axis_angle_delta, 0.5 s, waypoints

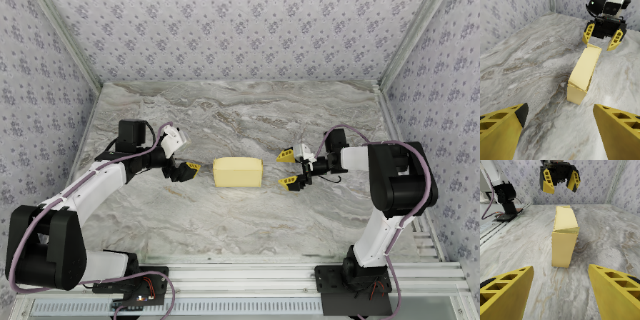R 301 -124 81, 1 97 -24, 100 -1 1, 69. L 318 146 145, 37 -76 -54, -90 -44 1, 84. Camera -112 -3 855, 50 1 -86, 0 -100 -1

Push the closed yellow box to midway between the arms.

right position: 0.0 -0.1 0.7; rotation: 0.90 -0.43 -0.01 1.1; gripper: 6.9
left position: 0.0 0.0 0.0; rotation: -0.72 -0.39 -0.57 0.1; gripper: 8.4
